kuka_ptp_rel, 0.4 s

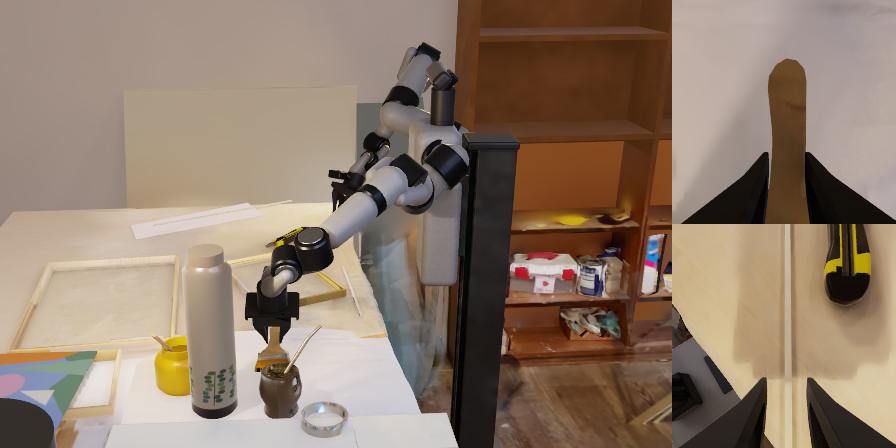R joints -23 125 -66 -142 39 -16 -19, 287 -242 40, 38 56 -73, 82 -57 -1, 25. L joints 39 130 14 -63 59 -47 -79, 414 562 70, 2 -29 -96, -100 -4 -1, 22. Torso joints 635. Base. Camera 286 1939 810, 0 -94 -34, -100 0 0

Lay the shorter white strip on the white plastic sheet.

R: PTP_REL {A1 0.66, A2 -1.65, A3 0.28, A4 1.18, A5 -0.72, A6 0.00, A7 0.13}
R: GRIP(26.0)
L: GRIP(4.7)
